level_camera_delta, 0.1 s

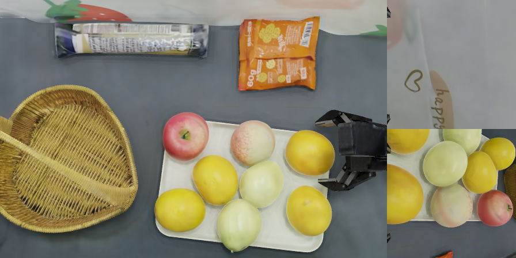R 225 861 92, -61 79 0, 0 0 100, 95. L -329 638 278, 26 30 92, 96 2 -28, 107. Camera 912, 0 99 16, 100 0 0

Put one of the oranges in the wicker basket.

R491509502500500501499
